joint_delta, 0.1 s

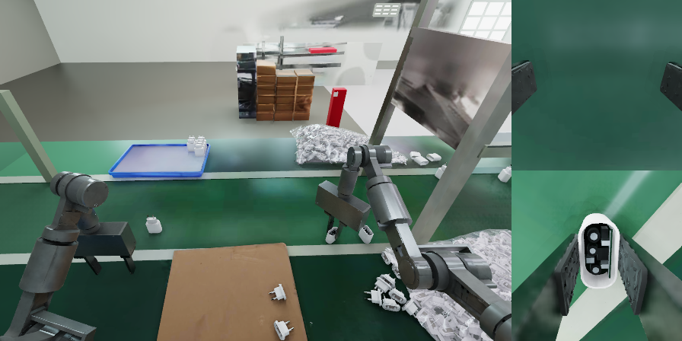R joints 159 -93 -90 -38 -1 107 53, 629 -273 34, 0 0 -100, -77 -64 1, 26. L joints -118 -88 105 -108 -13 135 -22, 472 416 56, -2 -1 -100, 1 -100 1, 94. Torso joints 171. Base. Camera 57 1 710, 81 0 -58, 0 -100 0

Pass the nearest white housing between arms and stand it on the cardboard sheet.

R501500500498500503500494 L493496502496500512496500 B500500500
